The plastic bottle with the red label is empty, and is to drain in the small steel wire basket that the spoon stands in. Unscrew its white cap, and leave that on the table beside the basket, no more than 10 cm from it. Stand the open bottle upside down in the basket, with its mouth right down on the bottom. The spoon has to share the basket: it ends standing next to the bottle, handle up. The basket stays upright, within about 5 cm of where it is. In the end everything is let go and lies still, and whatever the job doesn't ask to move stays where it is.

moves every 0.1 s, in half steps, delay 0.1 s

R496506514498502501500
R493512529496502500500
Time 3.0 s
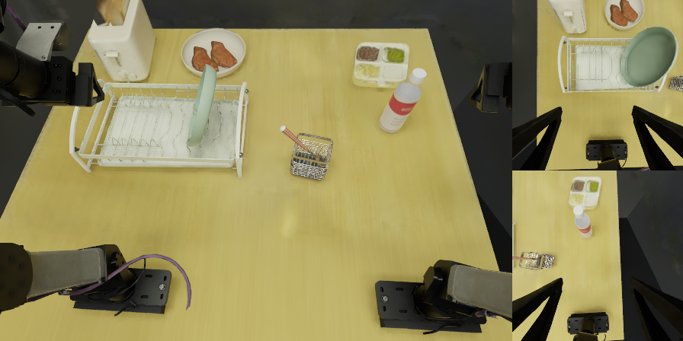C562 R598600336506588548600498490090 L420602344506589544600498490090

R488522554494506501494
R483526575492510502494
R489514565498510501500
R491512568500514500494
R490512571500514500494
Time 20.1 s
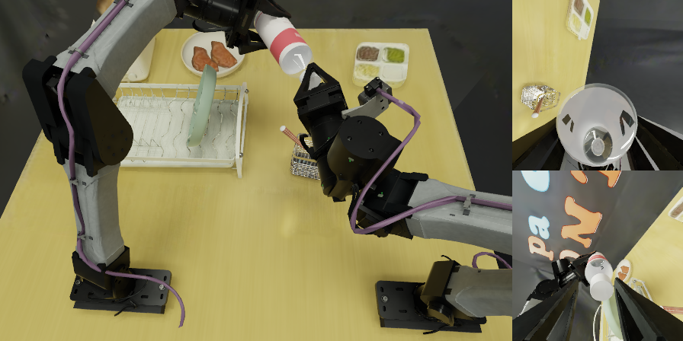C562 R525592345491495599541591508047 L513600380591542504540410517056

R486512512506502499500 L502498495
R486514512 L502498495
R489514508 L505498493
R494514506 L505498493
R494514506499500494460 L503500494
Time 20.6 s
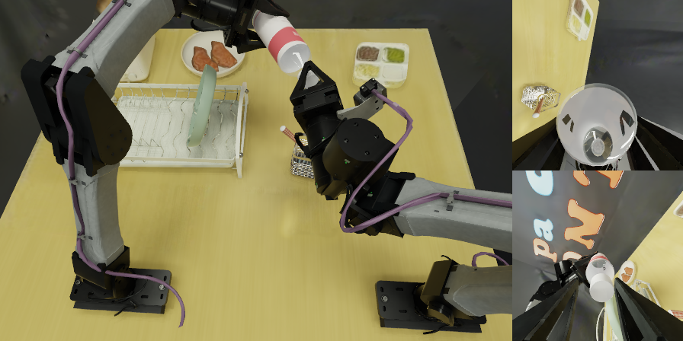C562 R523592346492492599538592511047 L512599380591541505540410517056

R493516504499500494460 L503500494
R491510505500498496470 L504508495
R491510505500500496470 L504508495
R493510504499498494470 L504508495
R493510504 L506508494
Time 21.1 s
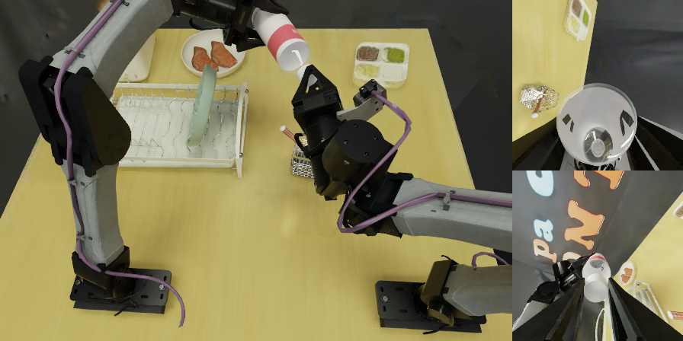C562 R524592346493491599539592511031 L512598381591540505539409516056

R493510504 L506508494
R492510502 L506508494
R492510502 L506508494
R494510501 L505508493
R494510501 L505508493
R494510501 L505508493
R494508501 L505508493
R494508501504498482490 L505508493
R494506501508498468490 L505508493
R493504499518498445490 L505508493
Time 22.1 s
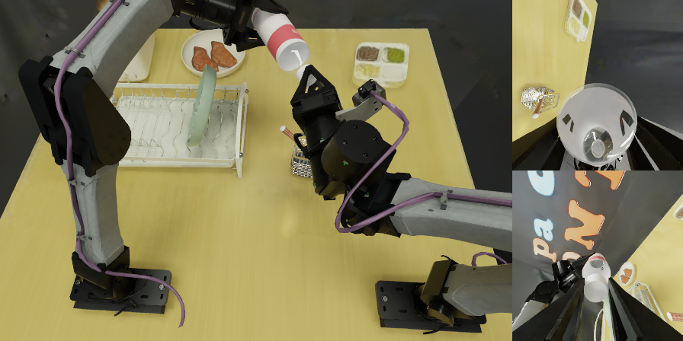C562 R523592346493490599542590512031 L512598381591541506540409516056

R491502496526496425490 L505506493
R490502494532496411490 L505506493494502501490
R489500492534496402490 L505506493494502501490
R489500492535498400490 L505504493
R489498492536498402490 L504500495
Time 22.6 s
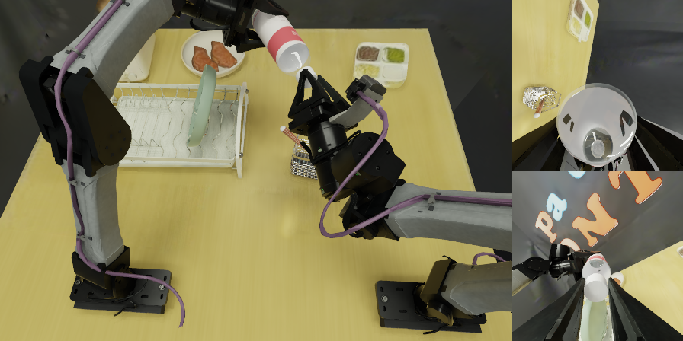C562 R522592345484479596575560526031 L512599380590542506541410516056

R489498492538498401490 L505500497
R489500492536498402490 L505498497
R491502491536498402490 L505500497
R490504490536498402490 L503502496
R491508491536500402490 L504504498
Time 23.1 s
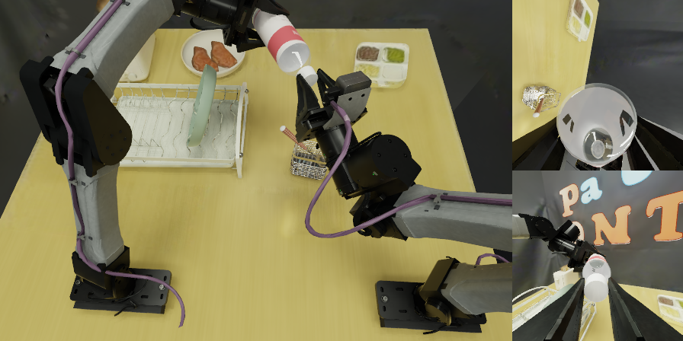C562 R520591344467470590594501535031 L512598380591542505541410516056

R491512491533500401490 L502506499
R490512494533500401490 L502506499
R490514494533500401490 L501506497
R490516494533500401490 L501508497
R491516496533500401490 L502508495
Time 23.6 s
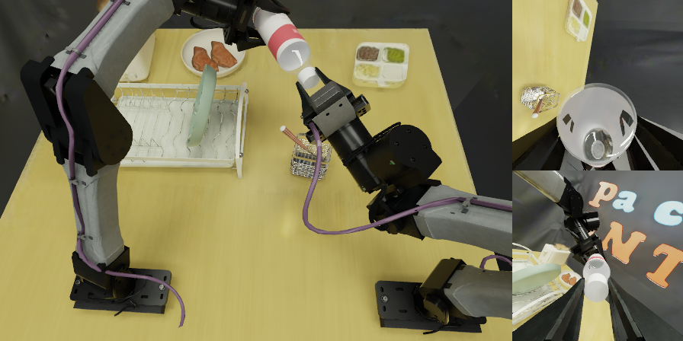C562 R518592342449474582576441528031 L512598380591542505540410516056

R492514498534500402490 L501506497
R493514499532502403490
R495514498532502403490
R497514499532502403490
R500512500528502417490
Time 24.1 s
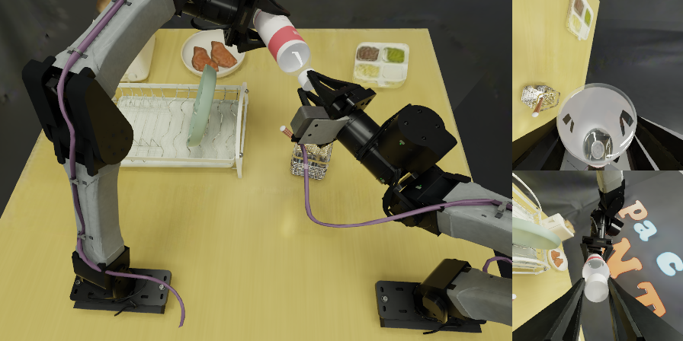C562 R517594341438489578528405510031 L512599380591542504541410517056

R502512499524502430490
R503510501514502454490
R503506501506502472490
R503504501500502487490
R503502501497502495490
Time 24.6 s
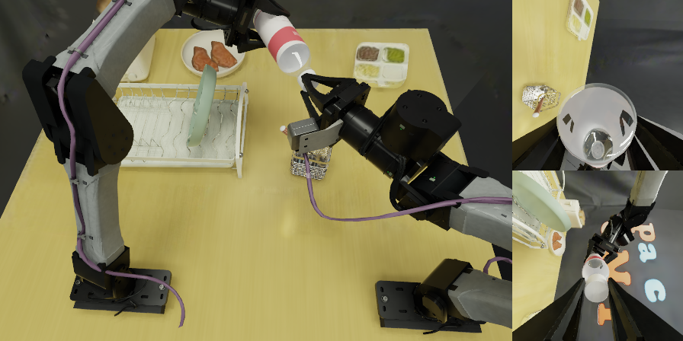C562 R517596341436501577494400496031 L512599380591542504541410516056

hold
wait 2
R504500495496504500490
R507500492496504500490
R509500486496504500490
R511500483496504500490
